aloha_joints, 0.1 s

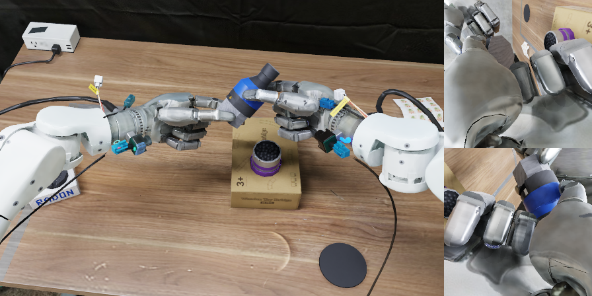R joints -29 -37 -28 -120 67 -51 -22, 564 51 287, 2 99 -16, -75 12 66, 54, tips -47 -135 234, -45 -200 235, -13 -144 130, 6 -146 130, 25 -150 123. L joints 41 46 14 -106 -49 37 -29, 543 83 255, -17 -98 -2, 73 -11 -67, 48, tips -40 135 237, -41 193 237, -12 143 138, 9 144 134, 28 149 125. Camera 25 52 849, 60 6 -80, 9 -100 0
[0.715, 0.810, 0.247, -1.847, -0.847, 0.639, -0.510, 0.51, -0.040, 0.135, 0.237, -0.041, 0.193, 0.237, -0.012, 0.143, 0.138, 0.009, 0.144, 0.134, 0.028, 0.149, 0.125, -0.503, -0.647, -0.496, -2.098, 1.173, -0.895, -0.389, 0.57, -0.047, -0.135, 0.234, -0.045, -0.200, 0.235, -0.013, -0.144, 0.130, 0.006, -0.146, 0.130, 0.025, -0.150, 0.123]

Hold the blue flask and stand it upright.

[0.715, 0.811, 0.248, -1.846, -0.847, 0.638, -0.511, 0.00, -0.040, 0.135, 0.237, -0.040, 0.193, 0.237, -0.012, 0.143, 0.138, 0.009, 0.144, 0.134, 0.028, 0.149, 0.125, -0.522, -0.687, -0.520, -2.064, 1.076, -0.776, -0.230, 0.12, -0.047, -0.134, 0.234, -0.045, -0.200, 0.235, -0.013, -0.144, 0.130, 0.006, -0.146, 0.130, 0.025, -0.150, 0.123]
